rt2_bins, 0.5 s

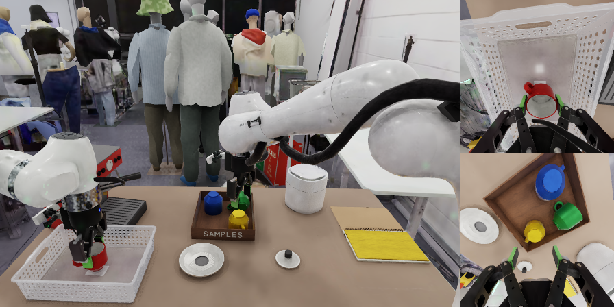R 554 -63 113, 0 1 -100, 86 -51 0, 77. L 366 334 51, -1 0 -100, 100 -3 -1, 63. Camera -240 -25 624, 92 0 -40, 1 -100 1

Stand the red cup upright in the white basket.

0 131 129 128 128 128 130 16 128 128 127 128 127 129 0
